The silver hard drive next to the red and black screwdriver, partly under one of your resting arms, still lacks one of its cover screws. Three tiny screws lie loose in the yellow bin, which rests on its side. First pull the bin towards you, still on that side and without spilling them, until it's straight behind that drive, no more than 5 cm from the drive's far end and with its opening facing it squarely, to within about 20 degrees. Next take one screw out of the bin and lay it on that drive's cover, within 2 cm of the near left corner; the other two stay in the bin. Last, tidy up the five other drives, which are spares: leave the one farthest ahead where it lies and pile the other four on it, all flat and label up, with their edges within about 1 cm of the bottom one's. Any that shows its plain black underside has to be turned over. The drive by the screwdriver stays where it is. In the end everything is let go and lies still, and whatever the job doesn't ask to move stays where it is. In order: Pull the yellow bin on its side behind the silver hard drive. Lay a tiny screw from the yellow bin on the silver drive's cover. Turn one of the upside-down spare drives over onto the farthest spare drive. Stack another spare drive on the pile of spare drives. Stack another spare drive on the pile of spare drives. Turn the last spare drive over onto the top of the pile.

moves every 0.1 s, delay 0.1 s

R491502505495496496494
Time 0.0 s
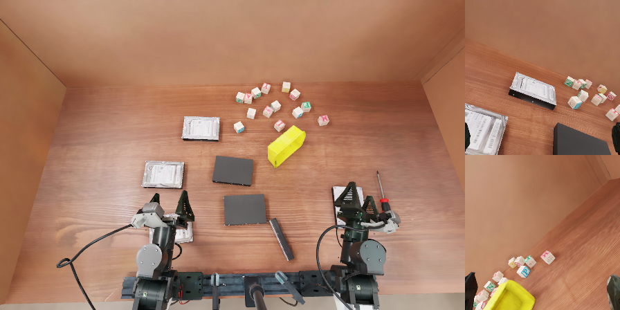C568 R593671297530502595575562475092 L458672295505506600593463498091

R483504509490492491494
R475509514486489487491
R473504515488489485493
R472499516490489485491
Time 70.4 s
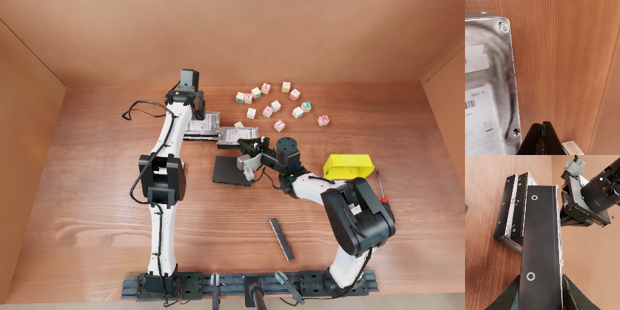C568 R505691342421527556500410543026 L470702388507586550503450586000

R501486500504499501490 L503512509503498505500
R501487500503500501490 L503514508502498504500
R501488501 L503516507502498504500
R500489501 L503517507502498504500
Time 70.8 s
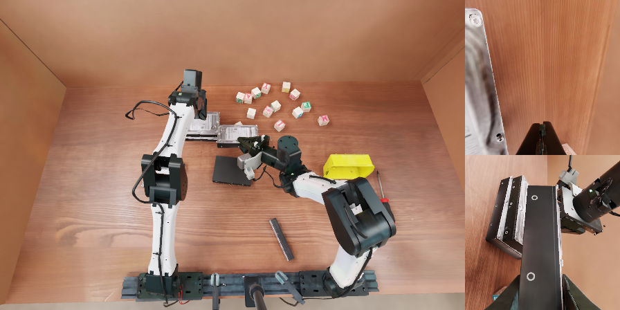C568 R505689343420525555500409540026 L470703390505584553503446584000

R500493500 L503514505501499504500
R500498501 L502513502500499503500
R500500500 L502511502500499503500
L501509503501499503500
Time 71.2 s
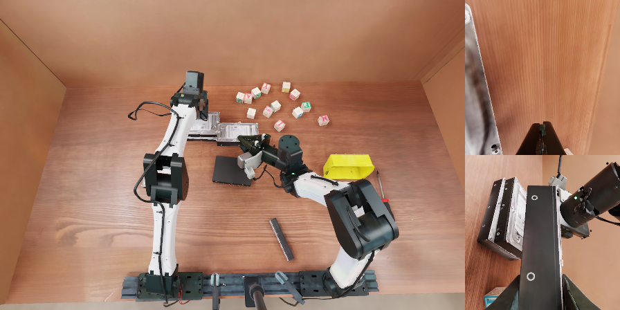C568 R505687343420523556500408539026 L471705391504584554504445584000

L501508503501499503500
L501509502
L501508500
L501507500
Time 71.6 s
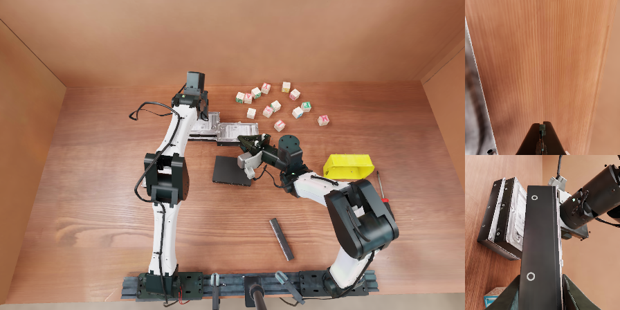C568 R505687343420523556500408539026 L471706391502583555504445583000

L500504500
hold
hold
hold
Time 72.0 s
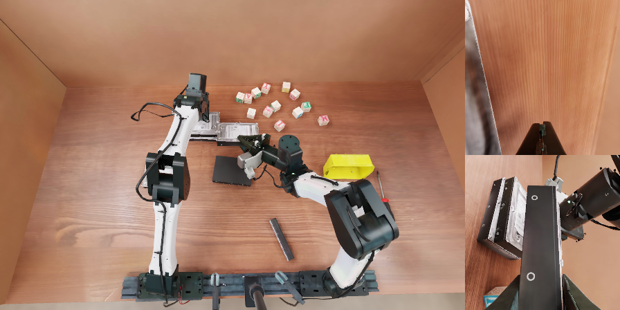C568 R505687343420523556500408539026 L471707391501584555505445584000

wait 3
L500498501
L500498501
L500498501
L500498501
L500498501
L500498501
L500498501
L500498501
L500498501
L500498501
L500498501
L500499498
L500499496
L500501492499500500500
L500499489
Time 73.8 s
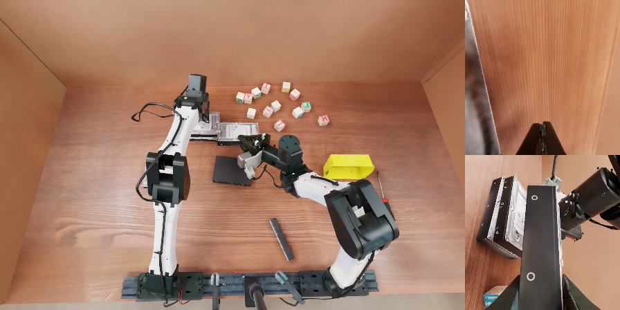C568 R505687343421523556501408539026 L471709391501584555505445584000

L500493492
L500493489
L500494486
L500494485
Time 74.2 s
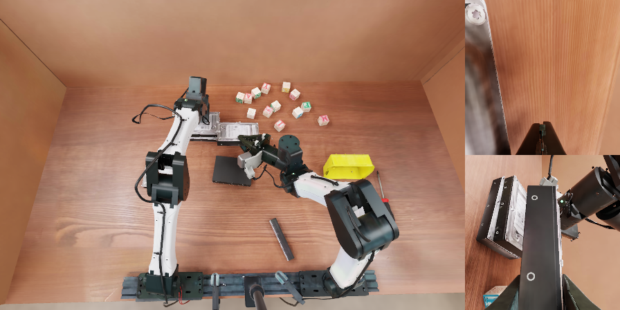C568 R505687343421523556501408539026 L471710390501583556504444583000

L500495484
L500497484497501501500
L500497485497501501500
L500498487497501501500
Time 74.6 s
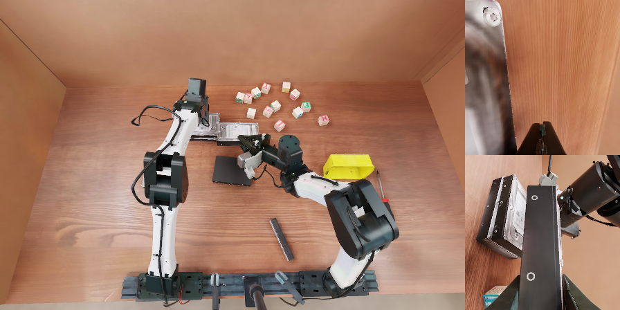C568 R505687343421523556501408539026 L471709389501583556504444583000

L501498488497501501500
L500498489497501501500
L501498489497501501500
L501498489497501501500
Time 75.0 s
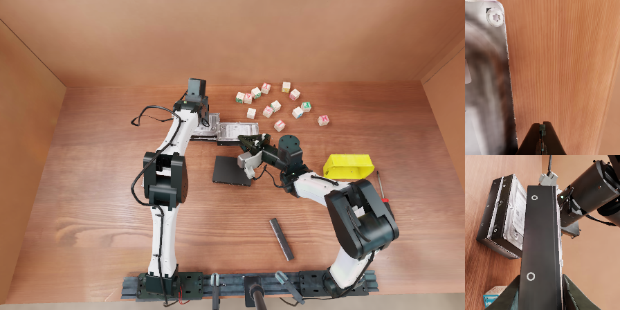C568 R505687343421523556501408539026 L471709389501583556504444583000

L501498491
L501498492
L501499494
L501500496
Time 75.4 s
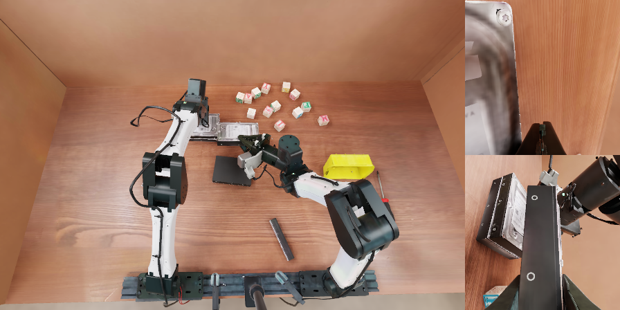C568 R505687343421523556501408539026 L471708387501583555504445583000

L501500497
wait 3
L499487506503500500500
L499474513506499499500
L499461514509499499500
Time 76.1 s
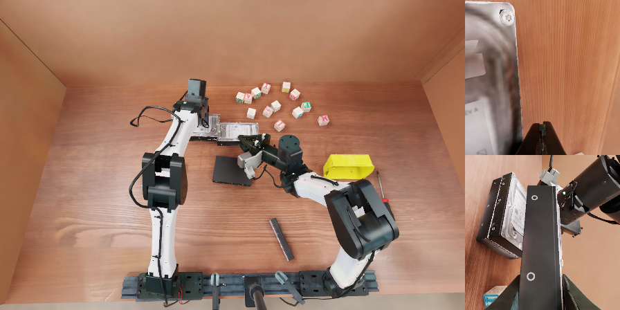C568 R505687343421523556501408539026 L471708386501584554505446584000

L499449517512499498500
L489453506508499499514
L479459495504499500514
L475467492502498501510
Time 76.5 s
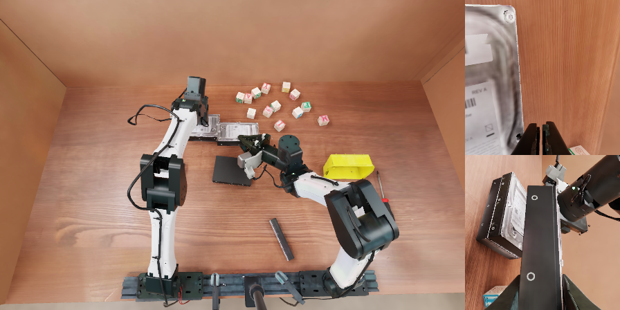C568 R505687343421523556501408539026 L471703384501585553506447585008

L471477485500498501515
L467483480499498500515
L469484479500498500507
R491500505 L471481480501498500515
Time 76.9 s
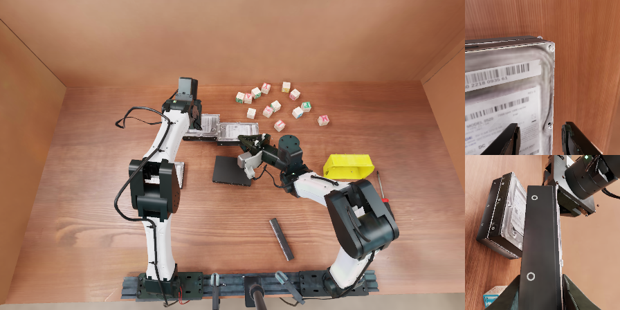C568 R505687343421523556501408539026 L464700375499588547507453588027

R481499509 L472480479501498500515
R476498513499500501490 L474482481501498500507
R469496518 L472484479501498500515
R466503522 L470487477500498500515
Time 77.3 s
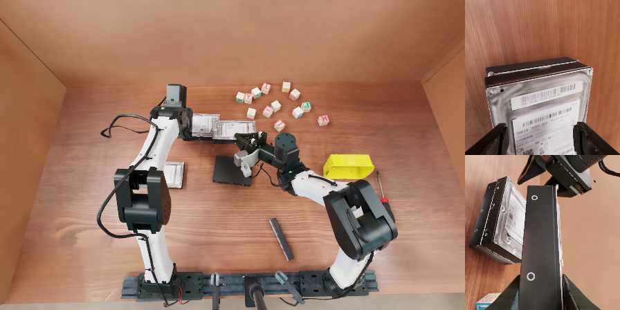C568 R501683344420522556501407537026 L457698364497591542507458591046

R469513523497502500490 L472488478500498500507
R469517523496502499490 L471488479501498501515
R469516525496502499490 L472489477501498501515
R470513524497502500490 L473489479500498501507
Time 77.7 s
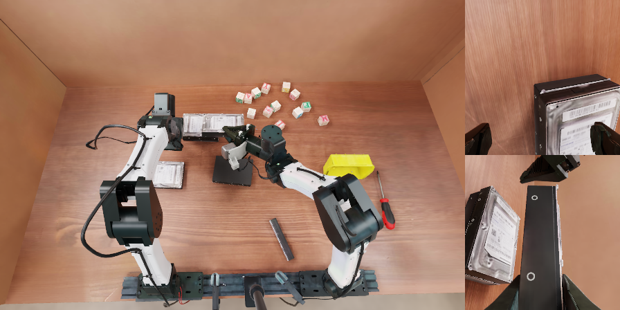C568 R492683350420522555500407537026 L450698352495593536506464593067

R469511524 L472490479500498501514
R467512524 L471491478500498502514
R468514523 L472492478500498502507
R468516523498501499490 L471492478500497502507
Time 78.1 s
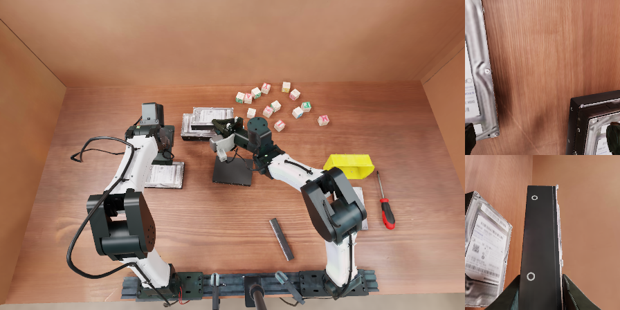C568 R482682356420522556501407537026 L443698341494595530506470595084

R468518523 L470493477500497503507
R469518522 L469494477499497503500
R475521520 L469494478499498504500
R481524517 L471494481500498504500
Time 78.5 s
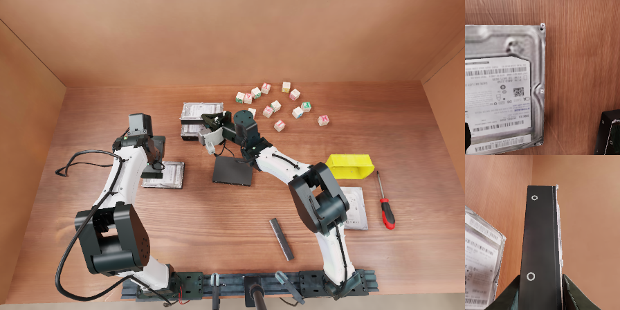C568 R473684362420523555500407538026 L436699330492597524505476597090

R487525516 L473495483500498504500
R490525514 L476495487501498504500
R491521511 L481494495502498503500
R493517508 L483494497502498503500
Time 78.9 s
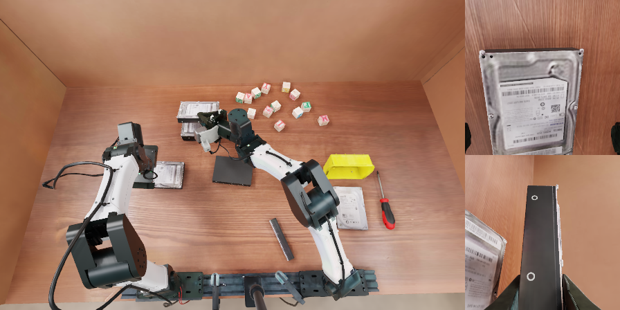C568 R470687365420523555500407538026 L431699321491597520505480598090

R494513506 L484494498502498503500
R494512505 L484495497502497503500
R494512505 L484494498502497503500
R494512505 L484494499502497503500
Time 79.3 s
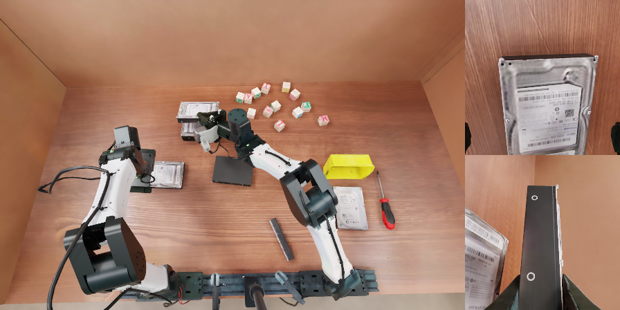C568 R470688366420523555500407538026 L429699318490598518506482598090

R496512503 L484494499502497503500
R497510501 L485495499502497503500
R498505500 L486495501502497503500
L487494504503497503500
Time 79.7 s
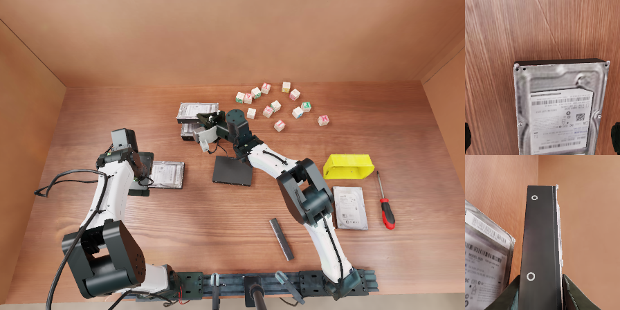C568 R469692367421524556500408540026 L428699315489598516506484599090

R499496501 L488494506504497503500
R500496501 L488494506504497502500
R500498500 L488494507504497502500
L488494508504497502500
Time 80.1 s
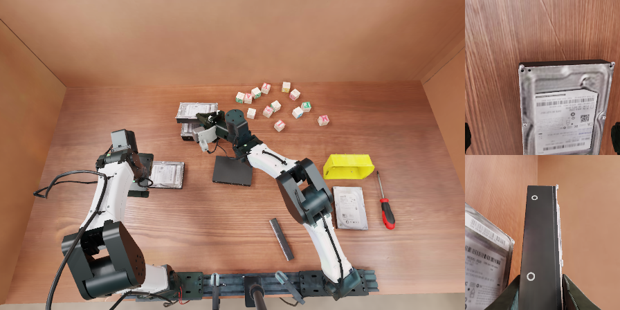C568 R469691367421524556500408539026 L427700314489598515506485599090

L491494508504497502500
L493494509504498502500
L496494507503499501500
L497495506
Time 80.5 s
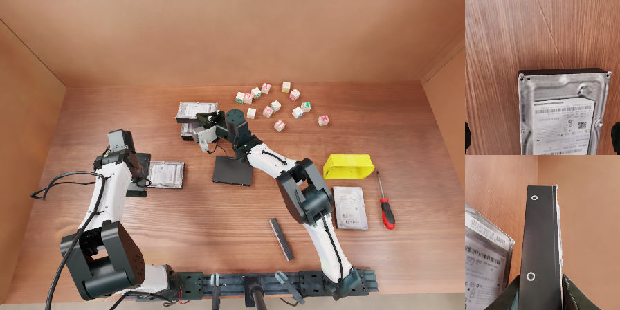C568 R469691367421524556500408539026 L425699315488598516505484599090

L498495506
L498495505
L499497504
L500499502
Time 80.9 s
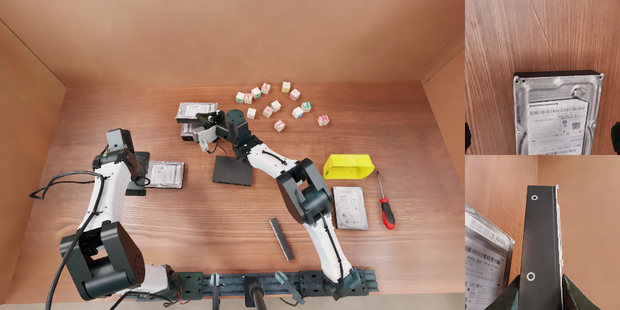C568 R469691367421524556500408539026 L424698316487597518504482598090

hold
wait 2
R501500498500502500490
R502501496499503500490
R502502496
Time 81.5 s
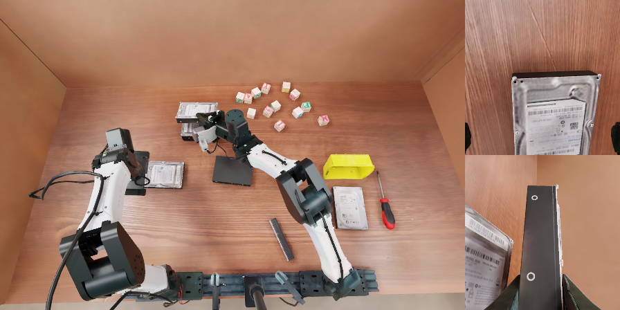C568 R469691367421523557501408539026 L424698316487597518504482598090

R503503496
R503500497
R503499497
R503499497
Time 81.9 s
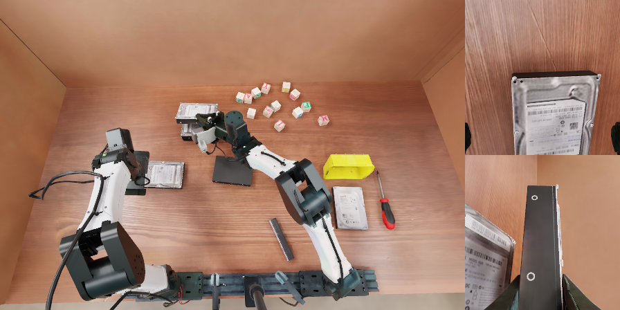C568 R468692367422524557501408539026 L424698316487597518504482598090

R503499497
R502496498
R501492499
R501491499
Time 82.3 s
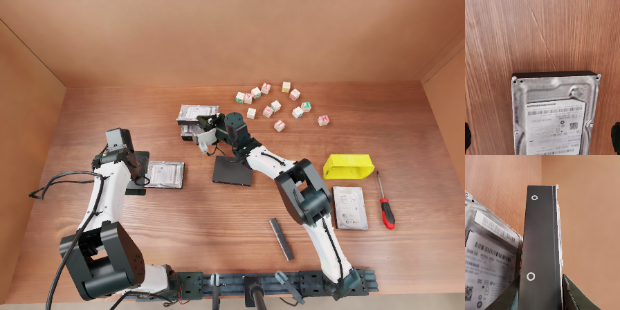C568 R469694366422525557500409541026 L424698316487597518504482598090

R501491499
R501490500
R500488501
R500489501
